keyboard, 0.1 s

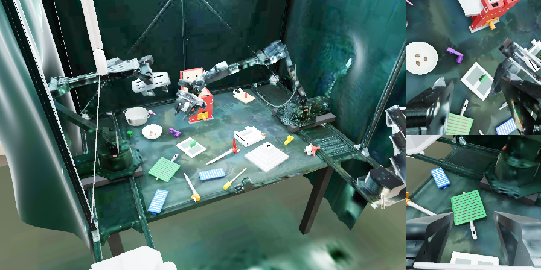R -93 728 1057, -54 51 -67, -76 5 65, 46. L -178 639 1097, 29 79 54, 95 -32 -5, 55. Camera 936, 0 62 78, 100 0 0

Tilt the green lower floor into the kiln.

R> a1 f10 i2 q1
